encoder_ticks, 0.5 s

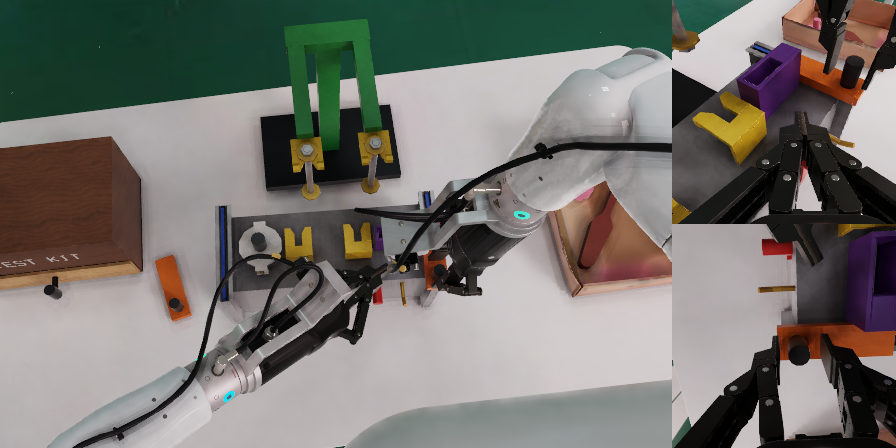R joints 114 -77 -92 38 -82 -80 24, 477 -127 155, 0 15 -99, 100 0 0, 33. L joints -59 55 64 -75 54 16 -2, 484 -52 143, 51 -75 -43, -83 -56 0, 0. Camera 253 27 980, 34 -3 -94, -8 -100 0
3351,1168,1004,2477,1115,1143,2319,33,1371,2678,2774,1198,2659,2231,2022,0

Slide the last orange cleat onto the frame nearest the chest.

3365,1174,1005,2489,1117,1131,2328,34,1339,2653,2821,1156,2669,2197,1972,0
